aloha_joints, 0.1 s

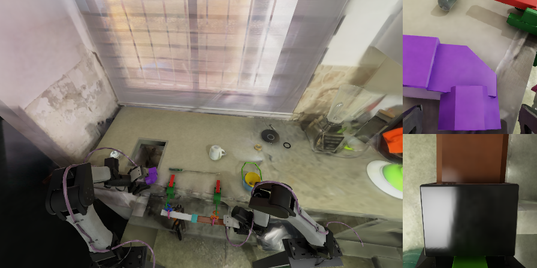R joints 62 141 35 38 1 -23, 146 -124 -170, 19 32 -93, 98 -12 16, 32. L joints 12 111 50 -22 50 80, 328 334 24, 24 -73 -63, -95 -32 1, 70. Camera -79 64 875, 64 -3 -77, -4 -100 0
[0.218, 1.929, 0.867, -0.382, 0.880, 1.396, 0.78, 1.079, 2.467, 0.619, 0.657, 0.016, -0.399, 0.36]

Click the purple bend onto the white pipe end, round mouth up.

[0.214, 1.931, 0.874, -0.382, 0.851, 1.386, 0.78, 1.079, 2.467, 0.619, 0.657, 0.016, -0.399, 0.23]
